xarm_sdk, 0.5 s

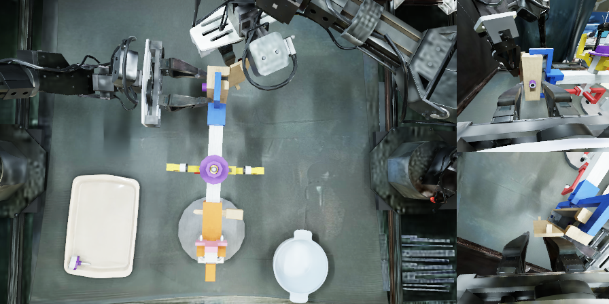R 201 -51 171, -27 -12 -96, -44 90 1, 27. L 150 11 164, -5 -100 0, -100 5 2, 37. Camera -3 -2 699, 7 -5 -100, 0 -100 5
right.set_servo_cartesian([201.1, -50.9, 170.9, 179.5, -17.0, -153.4])
right.set_gripper_position(335)
left.set_servo_cartesian([150.1, 10.9, 163.7, 79.0, -88.6, 8.3])
left.set_gripper_position(462)

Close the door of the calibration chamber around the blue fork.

right.set_servo_cartesian([198.2, -52.1, 172.9, 179.3, -17.1, -153.0])
right.set_gripper_position(343)
left.set_servo_cartesian([150.2, 11.0, 163.9, 77.5, -88.7, 9.8])
left.set_gripper_position(0)
